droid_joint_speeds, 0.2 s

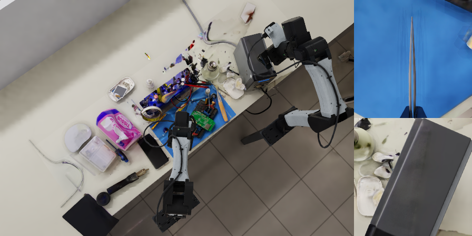R joints -12 78 98 -85 -6 -12, 278 -350 297, 44 2 -90, 3 -100 -1, 98. L joints -41 101 66 -59 0 8, 219 118 45, -4 4 -100, -75 -66 0, 3. Camera 141 195 1373, 13 -10 -99, -61 -79 0

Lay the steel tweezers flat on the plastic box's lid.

[0.00, 0.00, 0.00, 0.00, 0.00, 0.00, 0.00, 0.00, -0.02, 0.01, 0.02, 0.00, 0.00, 1.00]
